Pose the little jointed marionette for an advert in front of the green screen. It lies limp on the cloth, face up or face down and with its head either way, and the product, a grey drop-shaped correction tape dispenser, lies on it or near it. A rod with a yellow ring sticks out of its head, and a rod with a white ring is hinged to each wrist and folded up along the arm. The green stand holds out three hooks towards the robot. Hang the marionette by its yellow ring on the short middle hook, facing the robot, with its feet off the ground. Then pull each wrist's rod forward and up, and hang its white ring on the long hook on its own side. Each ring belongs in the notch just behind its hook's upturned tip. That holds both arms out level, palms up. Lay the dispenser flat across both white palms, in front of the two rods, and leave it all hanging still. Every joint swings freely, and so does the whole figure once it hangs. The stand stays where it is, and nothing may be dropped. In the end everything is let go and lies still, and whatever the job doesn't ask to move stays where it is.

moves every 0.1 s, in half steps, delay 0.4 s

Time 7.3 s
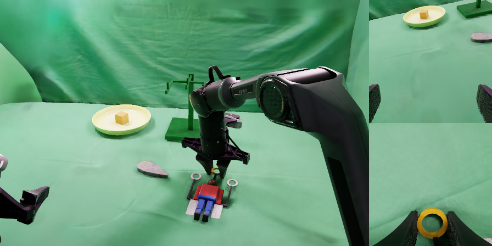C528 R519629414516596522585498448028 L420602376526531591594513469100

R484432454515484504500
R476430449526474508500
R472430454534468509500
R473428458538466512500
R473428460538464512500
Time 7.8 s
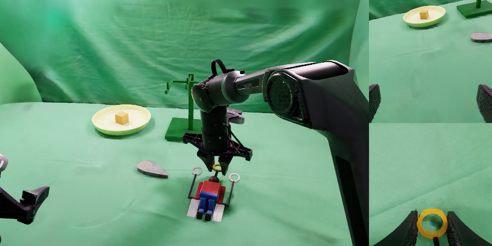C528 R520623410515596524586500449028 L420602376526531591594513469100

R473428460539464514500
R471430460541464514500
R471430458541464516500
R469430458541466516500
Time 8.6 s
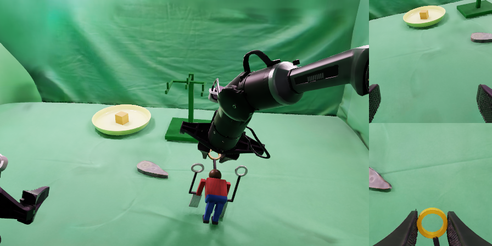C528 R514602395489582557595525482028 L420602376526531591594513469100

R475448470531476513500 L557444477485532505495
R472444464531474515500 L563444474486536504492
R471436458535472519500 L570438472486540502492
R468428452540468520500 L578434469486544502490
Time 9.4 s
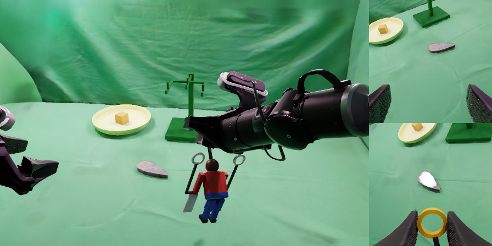C528 R508585383458553574589542519028 L435582370552542575578512439077

R468422442542468522500 L578452471491550495494
R470422440542468522500 L580450469493552493492
R472420442542468522500 L580450467492552489495
R474420441544468519500 L576454469492550491493
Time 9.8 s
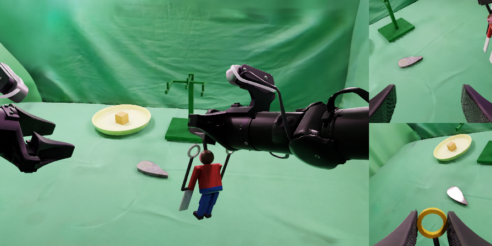C528 R503574376443532575579545541028 L448572365568545558561509421066

R474418437542468520500 L576458469492550489495
R473420435542468520500 L576458469492550487493
R475422435540468520500 L574458470492548487495
R482444452529478514500 L553470477494534489500
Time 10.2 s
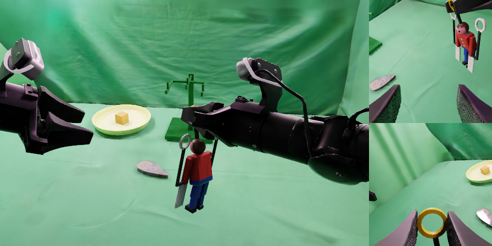C528 R499562368429510569566543562028 L460565361582544537539506408056

R485450456526480512500 L547474478494532489495
R487452458526480512500 L545476479494530489500
R485450456526478512500 L545474479494530489500
R488462465522484509500 L536480482494524491500
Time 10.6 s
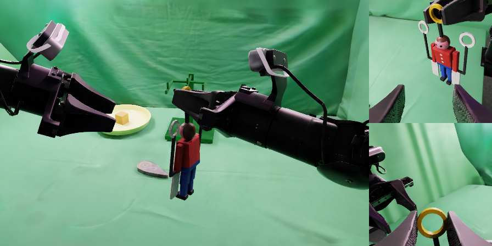C528 R495551360419489557551535579028 L471559357590541515515501401049

R493476479513490504500 L530482483495520493500
R496484488509494503500 L528484485495518493500
R497488492506496501500 L528484485495518493500
R497488492505496503500 L524486486495516493500
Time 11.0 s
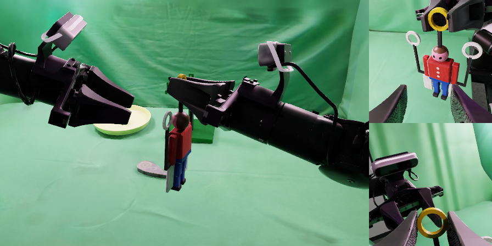C528 R493544354415478547541529587028 L478555355593536502502500400044

R497488494505496503500 L522486486495516493500
R497488494505496503500 L522488486495516495500
R497490496 L522486486495516495500
R498494498 L518488487495514495500
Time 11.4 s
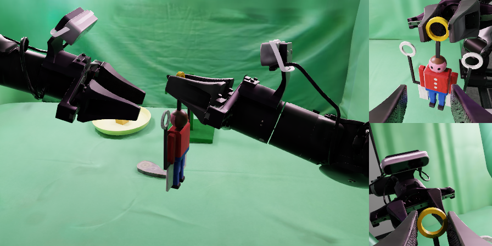C528 R492543353414476545539527588028 L481553354594533495494499400044

L513490490495510495500
L509494491495508497500
L507494491495506497500
L507496493496506499500
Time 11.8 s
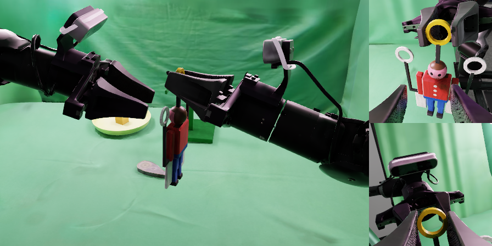C528 R492541352414474543537526589028 L484552353594532489489498401044

L507496493496506499500
L505496493
L503498495
hold
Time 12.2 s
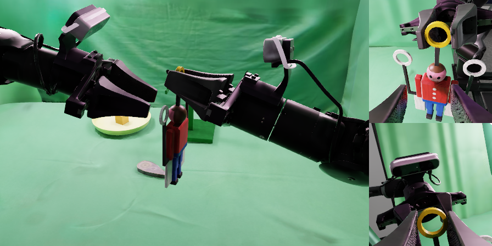C528 R492541352414474543537525590028 L485552353594531487487498401044

hold
hold
hold
L511500494500500502493
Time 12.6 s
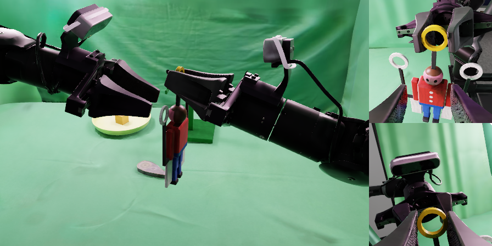C528 R492541352414474543537525590028 L486552352594530484485496401044

L524500488501498504493
L533502491499498504495
L532508499499494504500
L523510506499494504500
L519510507501494504500
L517508507502494502500
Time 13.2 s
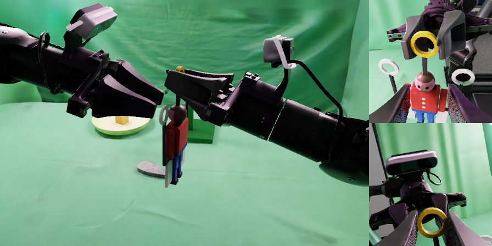C528 R492541352414474543537525590028 L488551349594530481482496402038

L517508507502494502500
L513508508502494502500
L513508508
L515508506
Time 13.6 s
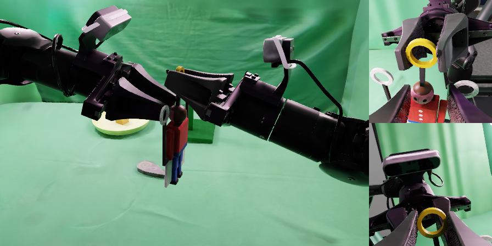C528 R492541352414474543537525590028 L492552347593531481482495402037

L513506506
L507504507
L503502508
L501500508
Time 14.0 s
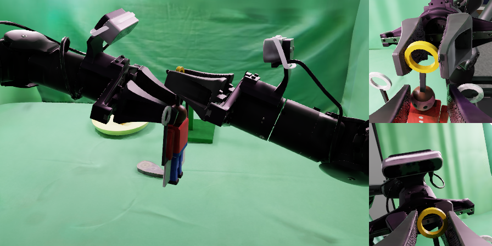C528 R492541352414474543537525590028 L494553347593532482483495402037

L501500508
L501500508502496500492
L501502508502496500492
L501502506502498500485
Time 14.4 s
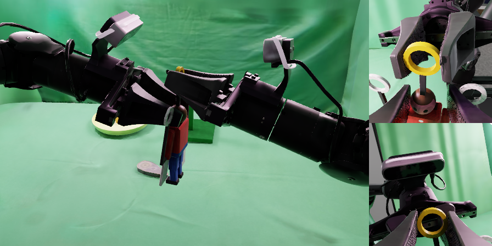C528 R492541352414474543537525590028 L495553347593532482483495402037

L500502502500500500485
L500502498500500500486
L500502498498500500492
L500502498498500500492
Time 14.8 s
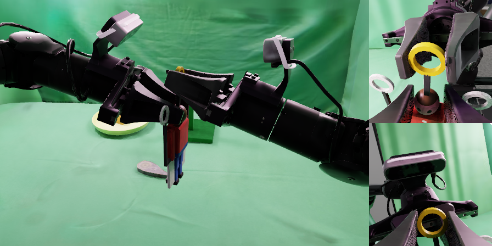C528 R492541352414474543537525590028 L496553348593532484485495401028

L500502498500502502492
hold
hold
hold
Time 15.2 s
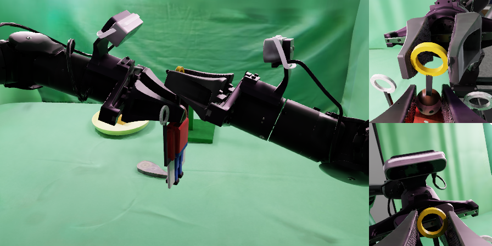C528 R492540352414474543537525590028 L496553349594532484485496401025

R500502500500500500519
R500502500500500500519
R500500500500500500512
L498496498
L498494498
L498496498
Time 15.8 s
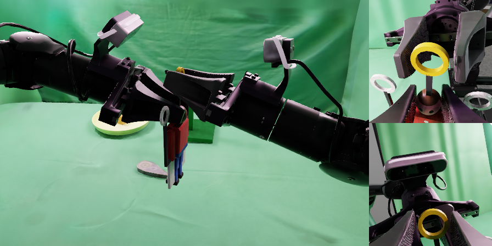C528 R492540352414474543537525590040 L496554349593532484485496401025

L498496498
hold
hold
hold
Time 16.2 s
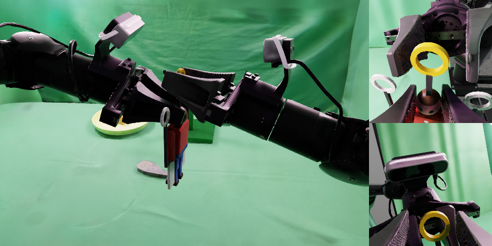C528 R492540352414473543537525590046 L496554349593533484485496401025

hold
R519508493500502500500 L481492505500498498490
R538514484 L459486513498496498490
R550534494497514496500 L465498532496484499490
R551544502497522494500 L479516546492472501490
R552552520498534490509 L496534563488460502490
R554560534498542486509 L505540578488452502490
R558562543495546485509 L508542588488448502490
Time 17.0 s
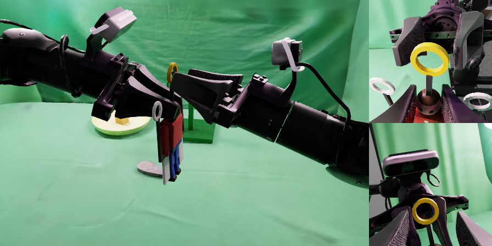C528 R496542352415474545539525589046 L493552350594532486486496401025

R560566547493548483505 L510540589488446500490
R560566545491544479508 L512542589488446502490
R559568541488542478506 L513548591488448504490
R541550526491528483500 L509540567490462504490
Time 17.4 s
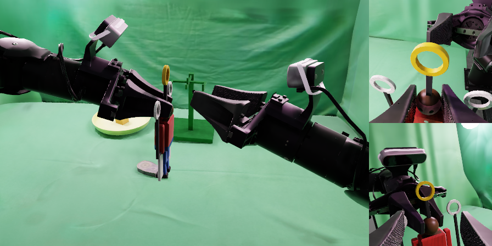C528 R504549355423478559555523580055 L491557359594533502505491401025

R541548528489526482505 L507542568491462506490
R543554529485528480505 L508544572493460505490
R534544523487522484500 L506538560493466505490
R541550526485524482505 L505540566495462507490
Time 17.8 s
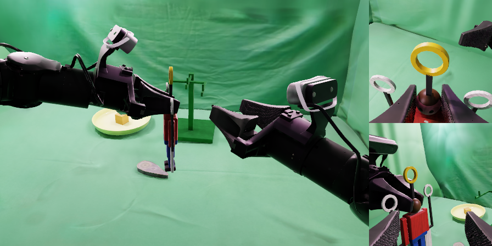C528 R514558361437487577575519564063 L493562373591534526532487406025

R543554527482524479505 L506542572497460509490
R533548519485518480500 L504534560499466508490
R541552526479520481506 L505534566501464508490
R544556531474524480506 L505534570501460508490
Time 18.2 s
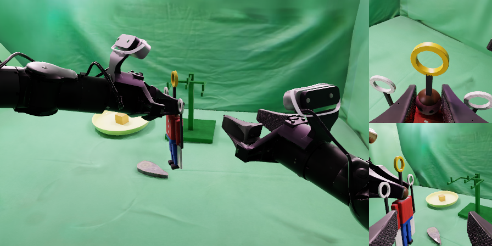C528 R521564366448496586584515552069 L494567383584537541549484414025

R534544525479518483500 L505526556501466506490
R536546525477518481505 L502530562501462506490
R543550529472520480505 L503534570503458508490
R550560534466522479507 L505540580506452509490
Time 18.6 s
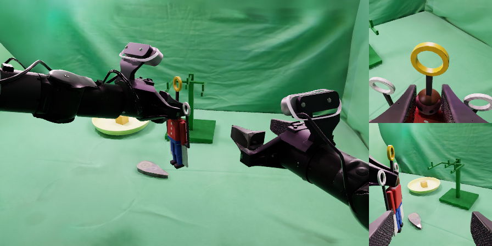C528 R527571370458509590591511541076 L495573392573540555564486425025

R554564536462524480505 L502542585506448511490
R554564536459522482507 L501540583508448511490
R554564534459520482505 L499538581510448511490
R554564534455518487507 L498538577511448508490
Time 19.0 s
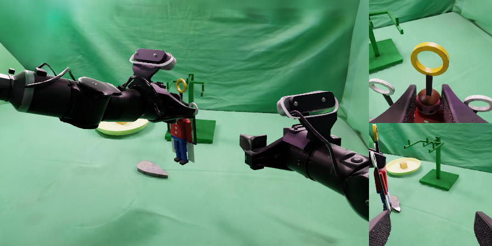C528 R533578374470524592595506529082 L496578403559542569579489439025

R556566533454516489505 L498536573513448508490
R554566532454514493508 L497534571515448506490
R538548520467506499506 L495522545513464504490
R531546517470504503500 L494518539513466504490
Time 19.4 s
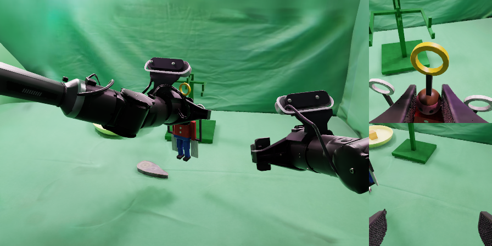C528 R542587380485546588599501516091 L497585416536543583593495463025

R520532513478502504500 L494510527509476503490
R513522506484502501500 L496510535511474502490
R504512499492500499500 L496514537509476503490
R501508496 L496514539509476503490
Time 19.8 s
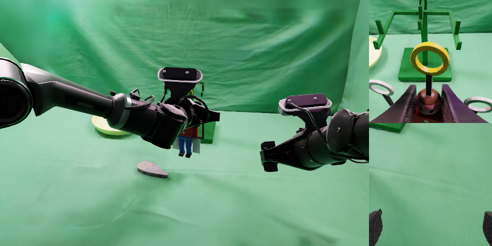C528 R550597386494565576600500507099 L498591427514538591599499485025

R499506496 L492510528507482503490
R499506496 L490504526505488503490
R499506496 L490502524505492505490
R500506498 L492500526503494506490
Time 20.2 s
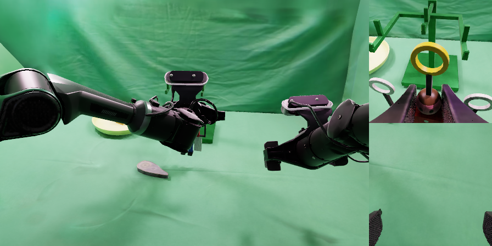C528 R553600387494570572600502506099 L499593432503534594600499497025

R500504498 L492502524503496506490
L493502521503496506490
L495502521503496506490
L499502520503498506490
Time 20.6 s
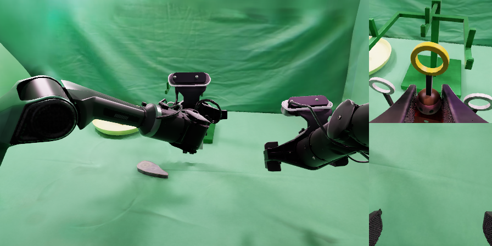C528 R553600387495570571600501506099 L499594436499533594600498502025

L498502514
L495502509
L497502505
hold
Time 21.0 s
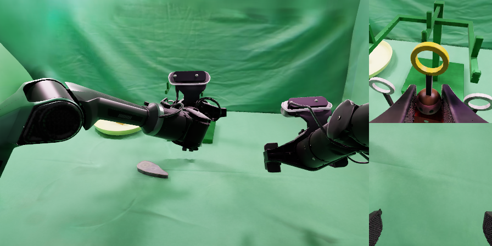C528 R552601387494571570600502506099 L499594439497532595600498503025

hold
L496502503
hold
hold
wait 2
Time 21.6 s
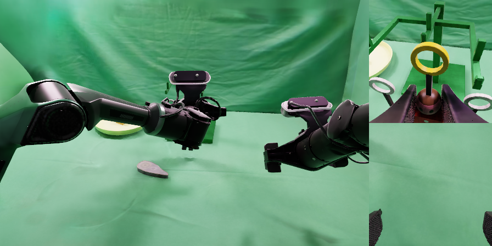C528 R553601387495571570600501506099 L499595440497532595600499504025

hold
hold
hold
hold
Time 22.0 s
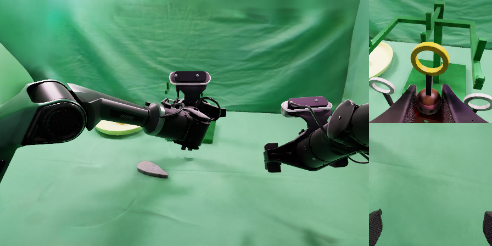C528 R553601387495571570600501506099 L499595440497532595600500504025

L495500505
L494500511
L493500509
L496500511
L498500512
L500500510
L502500512
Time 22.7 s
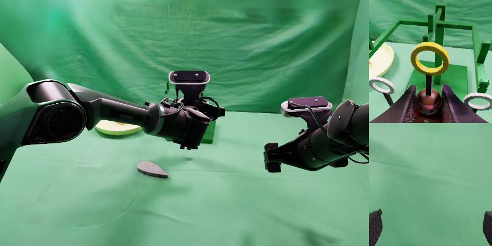C528 R553601387495571570600501506099 L498595441496531595600501504025

L502498512500506498490
L506498509
L505498505
L506496501
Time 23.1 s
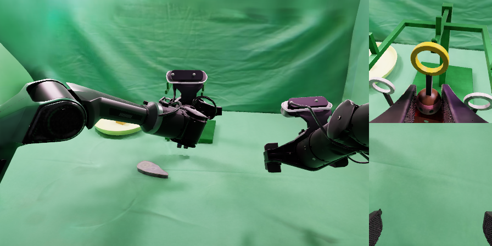C528 R553601387495571570600501506099 L496595443495531595600501505025

L506498499
L506498497
L506496497
L504496499
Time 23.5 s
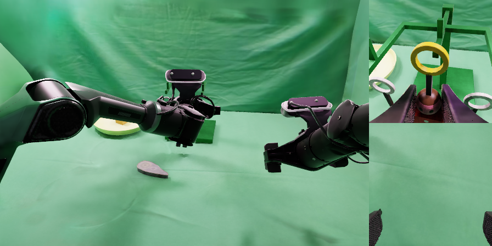C528 R553601387495571570600501506099 L496595445496531595600502504025

L504496499
L502496500
L500496500
L500496500
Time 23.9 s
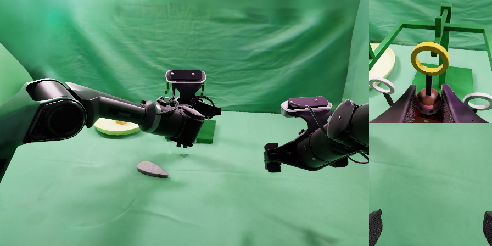C528 R553601387495571570600501506099 L497596445497531595600502503025

L500496500
hold
hold
hold
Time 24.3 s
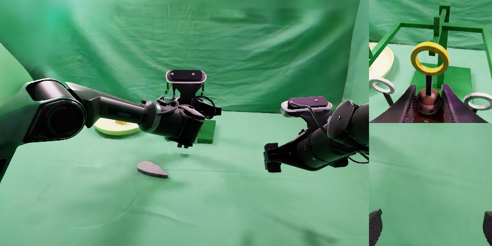C528 R553601387495571570600501506099 L497596445497532595600501502025

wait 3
L499494494
L498490488
L499492494
L499502504
L501506504
L501506504
L502508502
L502508502
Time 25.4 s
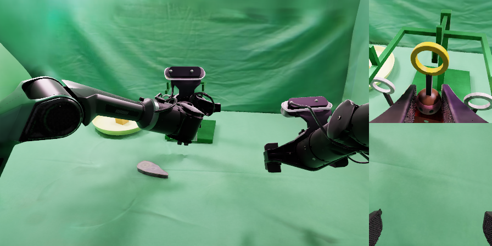C528 R553601387495571570600501506099 L497593444498531595600500502025

L502508502
L502508502
L502508500
L500510500
L500508500
L500504500
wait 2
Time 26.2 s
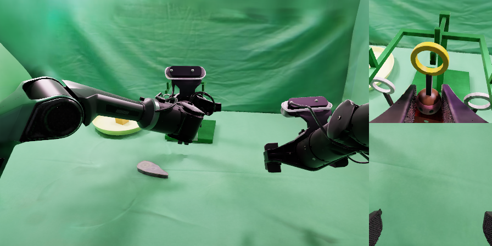C528 R553601387495571570600501506099 L497593445498531595600500502025

hold
hold
L503502504
L503504508
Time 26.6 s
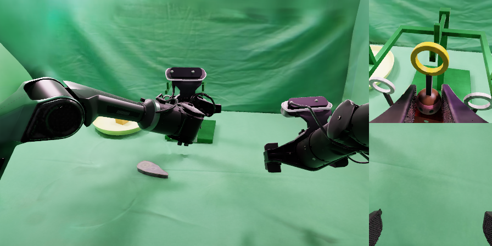C528 R553601387495571570600501506099 L497594445498531595600501502025

L504502510
L502502512
L500500514
L500500514
L501500516
L501496516
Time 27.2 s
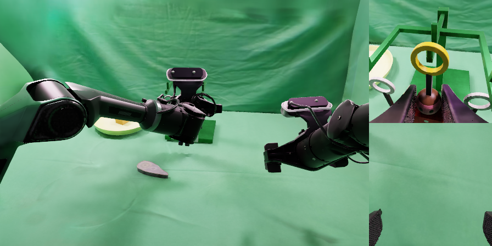C528 R553601387495571570600501506099 L498594445498531595600500502025

L498496512
L496496511
L493496509
L493496509
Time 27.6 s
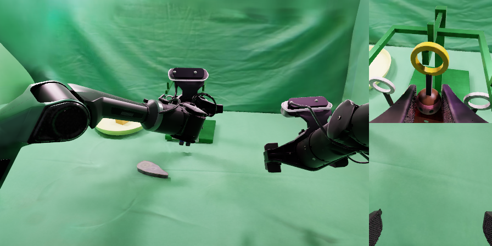C528 R553601387495571570600501506099 L498595447498532595600502502025

L493496509
L493496509
L493496509
L493496507
L491496508
L494496503
L507500493
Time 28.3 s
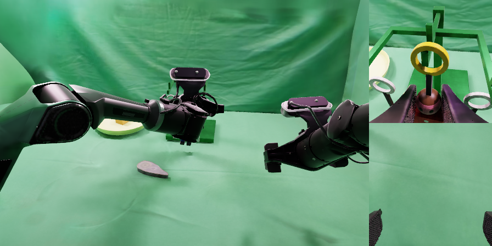C528 R553601387495571570600501506099 L499595447498532595600502501025

L507498491
L505498493
L503498495
L503500495
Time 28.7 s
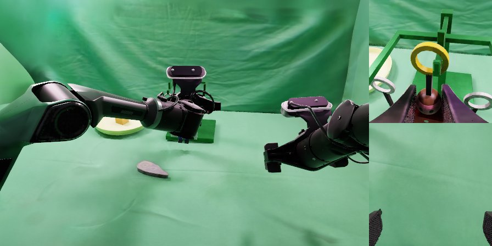C528 R553601387495571570600501506099 L497595450497532595600500503025

L503500495
L501500496
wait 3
L500504500
L502510498
L506514499
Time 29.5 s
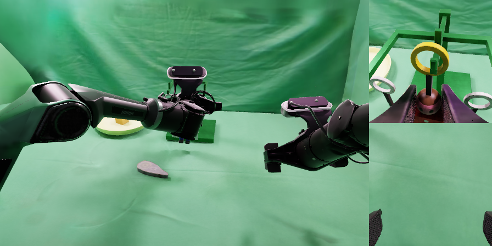C528 R553601387495571570600501506099 L498595449497532595600500503025

L508518499
L506518501
L504514501
L502506502
L502504502
L502504502
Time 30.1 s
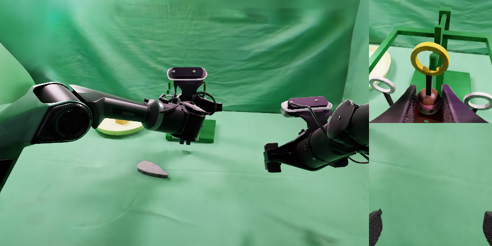C528 R553601387495571570600501506099 L498596449497532595600499503025

L502504502
L502504502
hold
hold
hold
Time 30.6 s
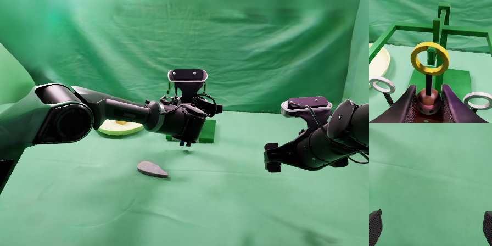C528 R553601387495571570600501506099 L498597449497532595600500503025

hold
L500500500500500500516
L500500500500500500516
L500500500500500500511
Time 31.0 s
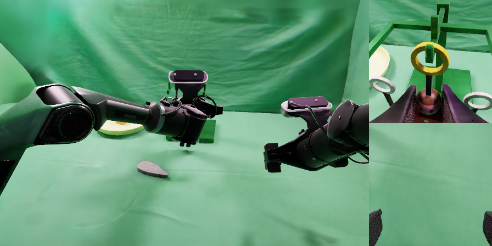C528 R553601387495571570600501506099 L498597449497532595600500503025

hold
hold
hold
L500494478
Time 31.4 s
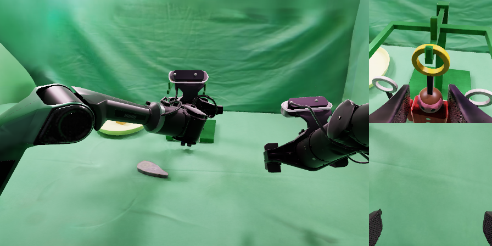C528 R553601387495571570600501506099 L499597449497531595600500503039

L501486455
L513480441504506499500
L521476440508512497500
L518482459508512497500
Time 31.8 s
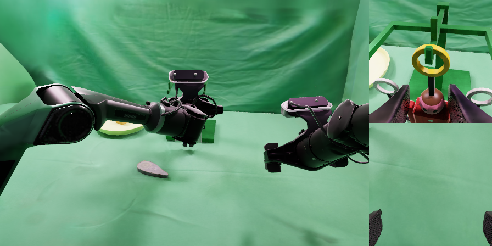C528 R553601387495571570600501506099 L499597449497531595600501503039

L522484472512514498500
L523486480512516498500
L525486480512516498500
L523488482510516496500
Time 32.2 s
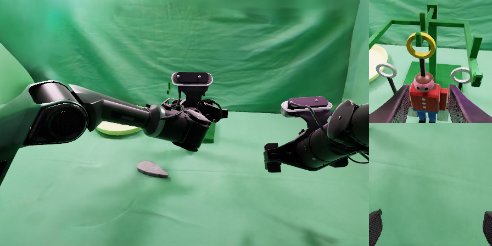C528 R553601387495571570600501506099 L501595440501529596600500499039

L522490484508514497500
L518492487506512497500
L514496496504510499500
L511500504502508500500
